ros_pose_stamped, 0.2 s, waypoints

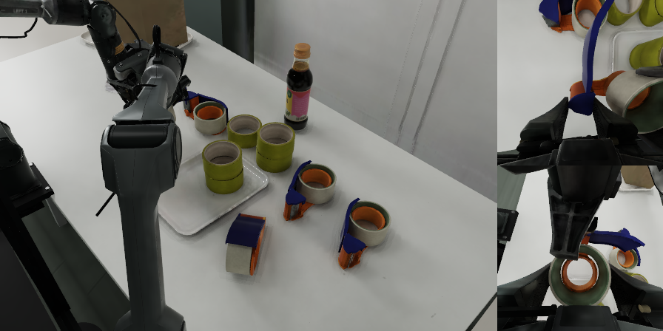R 296 157 163, 8 54 -84, 99 3 11, 86. L 292 247 145, 12 -11 -99, -8 -99 10, 40. Camera -74 -582 749, 48 54 -69, 75 -66 0
right_pose: {position: {x: 0.2958, y: 0.1575, z: 0.1634}, orientation: {x: -0.655, y: -0.700, z: -0.234, w: 0.164}}
right_gripper: {position: 0.0861}
left_pose: {position: {x: 0.2920, y: 0.2473, z: 0.1449}, orientation: {x: 0.996, y: -0.039, z: 0.061, w: 0.051}}
left_gripper: {position: 0.0402}

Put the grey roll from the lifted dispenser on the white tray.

right_pose: {position: {x: 0.2928, y: 0.1557, z: 0.1777}, orientation: {x: -0.652, y: -0.702, z: -0.236, w: 0.162}}
right_gripper: {position: 0.0452}
left_pose: {position: {x: 0.2905, y: 0.2461, z: 0.1435}, orientation: {x: 0.996, y: -0.038, z: 0.059, w: 0.052}}
left_gripper: {position: 0.0000}
